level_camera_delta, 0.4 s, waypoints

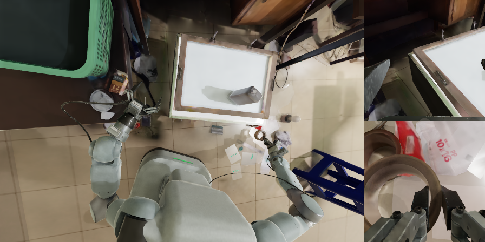R 923 984 -236, 28 82 50, 88 -1 -48, 15. L -46 546 98, 55 25 80, 82 1 -57, 101. Camera 1089, 15 99 -8, 99 -15 0

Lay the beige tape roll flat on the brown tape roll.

R492492575501499501485
